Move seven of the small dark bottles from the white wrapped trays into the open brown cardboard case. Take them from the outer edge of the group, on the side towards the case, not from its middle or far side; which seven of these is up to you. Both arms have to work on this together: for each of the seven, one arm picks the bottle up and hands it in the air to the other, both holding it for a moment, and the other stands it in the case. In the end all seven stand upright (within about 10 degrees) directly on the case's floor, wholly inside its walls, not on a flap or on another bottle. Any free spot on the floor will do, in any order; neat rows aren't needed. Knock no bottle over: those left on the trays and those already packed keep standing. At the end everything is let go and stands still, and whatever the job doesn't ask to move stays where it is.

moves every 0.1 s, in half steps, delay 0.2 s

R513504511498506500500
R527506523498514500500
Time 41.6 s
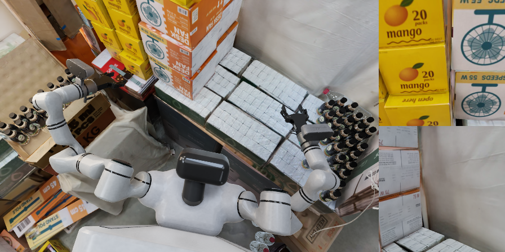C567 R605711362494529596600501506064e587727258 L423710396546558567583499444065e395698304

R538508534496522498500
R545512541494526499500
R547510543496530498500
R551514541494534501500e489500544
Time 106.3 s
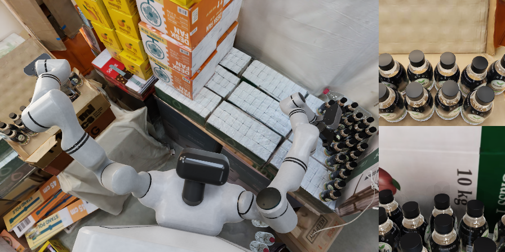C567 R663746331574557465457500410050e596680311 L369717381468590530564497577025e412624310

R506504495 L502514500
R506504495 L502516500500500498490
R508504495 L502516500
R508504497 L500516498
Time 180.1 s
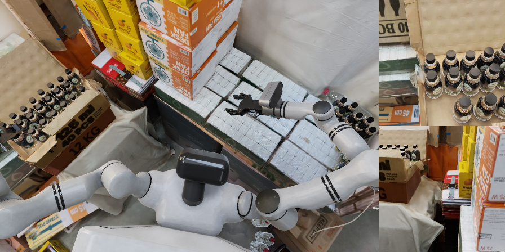C567 R540700359429558541550500586063e610633278 L348686320467588534572500570025e395643254

L487500506
L492498505
hold
hold
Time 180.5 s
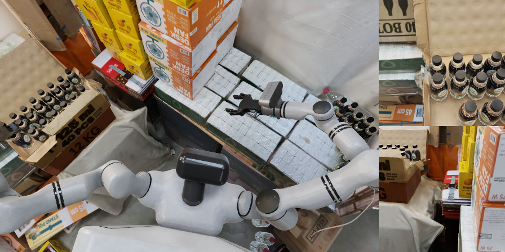C567 R540700359429558541550500586063e610633278 L345686320466588532568500573025e395642256

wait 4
L487502506500498500490
L471502511
L452500521500496500490
L443500529500494500490
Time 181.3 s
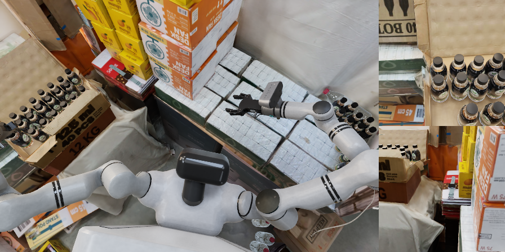C567 R540700359429558541550500586063e610633278 L343686321466589532568500573025e394641258

L443508533
L447516534502498500490
L457532529
L467544528502498498490
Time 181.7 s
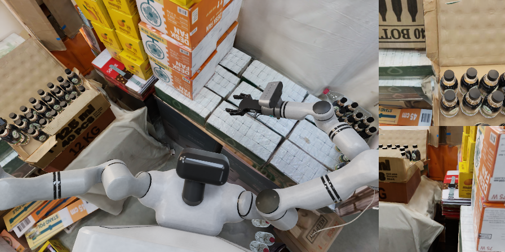C567 R540700359429558541550500586063e610633278 L331689325465589530565500576025e392640266

L484558516
L495562513
L498570502502500496490
L500572496
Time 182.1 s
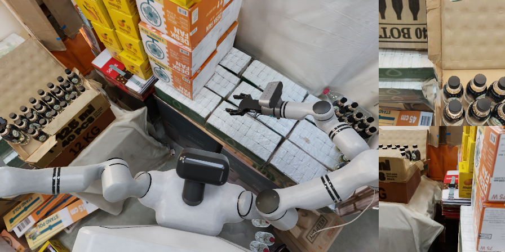C567 R540700359429558541550500586063e610633278 L325698329465589530564500577025e389643271

L502570500502500496490
L502564500
L502542500
L502532502500500498490
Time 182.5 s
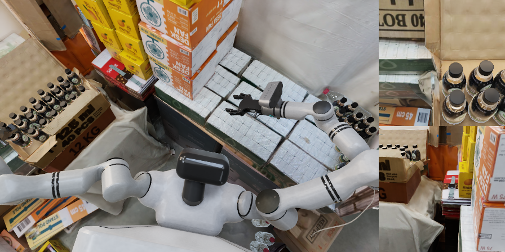C567 R540700359429558541550500586063e610633278 L325711329467590530564498576025e388649268

L500534500
L502532500502500496490
L502526502
L500520502
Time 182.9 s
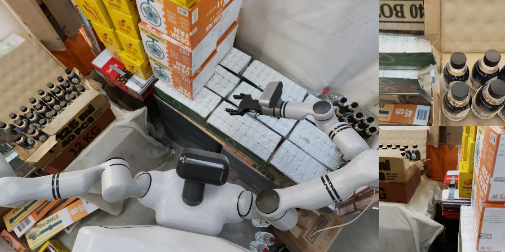C567 R540700359429558541550500586063e610633278 L325719329468590529564498577025e387653267

L500516502
L502516500
L502516500
L500516498
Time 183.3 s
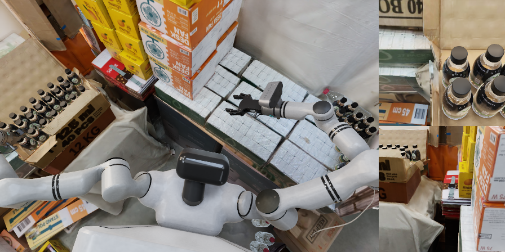C567 R540700359429558541550500586063e610633278 L325723329469590530564497576025e386656266

L500514500
L502508502
L502504502
L502504500
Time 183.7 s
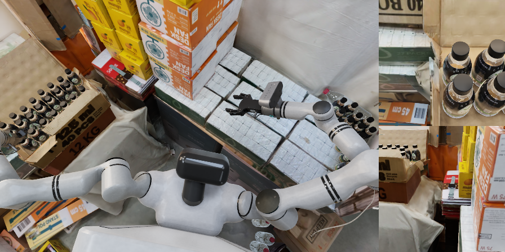C567 R540700359429558541550500586063e610633278 L325726329469590530564497576025e386657266

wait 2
L502504500
L502504500
L502502500
L502502500
L502504500
L502504500
L504502500
L504502500
L502504500
L502504500
L502502500
L504502500
L504502500
L502504500
L502504498
L502502498
L504502498
L504502500
L502504500e496508504
hold
L502502498500500498521
L504502498500500498521
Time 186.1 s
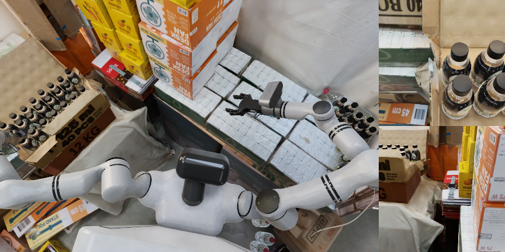C567 R540700359429558541550500586063e610633278 L325726329469590530565497576025e386658266

L504502500500498498518
hold
hold
hold
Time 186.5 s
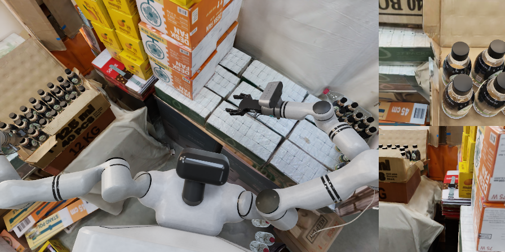C567 R540700359429558541550500586063e610633278 L325726329469590530564496577045e386658266

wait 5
L506476495
L513450492
L525434485498502502500
L534430480
L538438476498502504500
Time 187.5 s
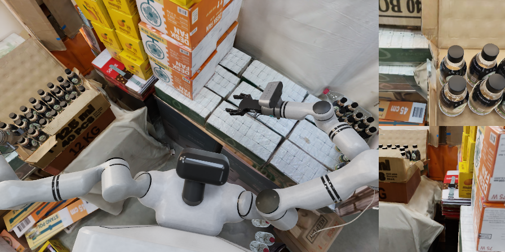C567 R540700359429558541550500586063e610633278 L328719328470590531564495576045e387655264

L540446475
L543454473498502502500
L545456475498504504500
L547460475
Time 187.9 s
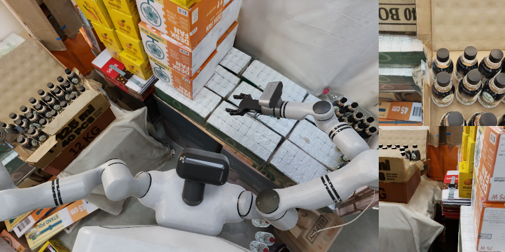C567 R540700359429558541550500586063e610633278 L335707326469590531566497575045e390648259

L547462475498502502500
L548466477498502504500
L548468479500502504500
L540476479
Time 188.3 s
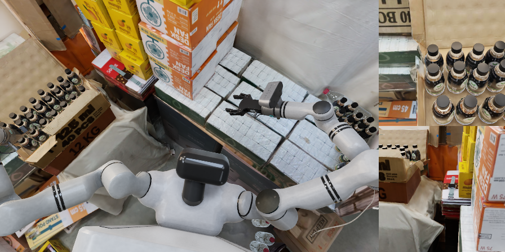C567 R540700359429558541550500586063e610633278 L347697322467589532568499573045e395645253

L530482483498502502500
L515490490
L503498494
L500500496
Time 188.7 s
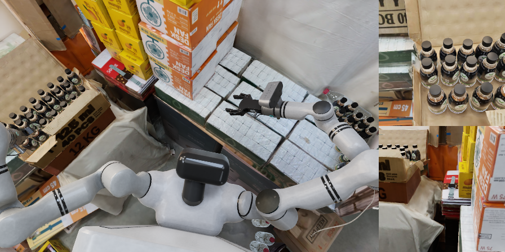C567 R540700359429558541550500586063e610633278 L355692319466588533570500572045e398644249

hold
hold
hold
hold
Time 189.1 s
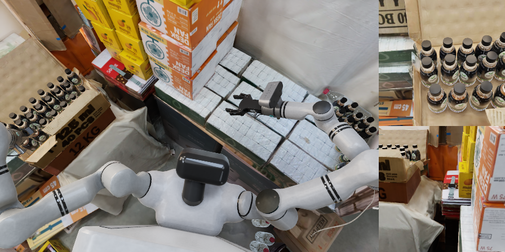C567 R540700359429558541550500586063e610633278 L355692319466588532570500572045e398644248

hold
hold
hold
hold
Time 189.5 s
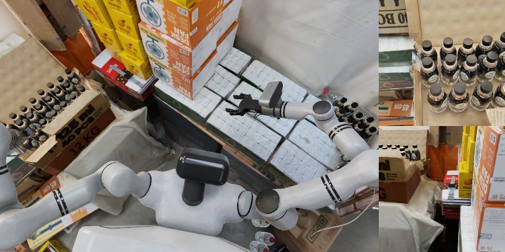C567 R540700359429558541550500586063e610633278 L355692319466588532570500572045e398644248

hold
hold
hold
hold
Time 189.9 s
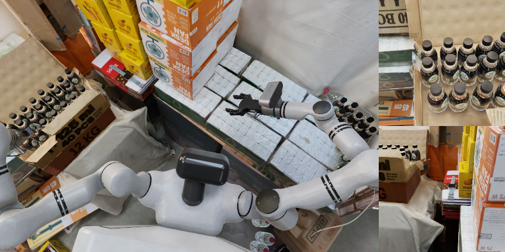C567 R540700359429558541550500586063e610633278 L355692319466588532570500572045e398644248

done
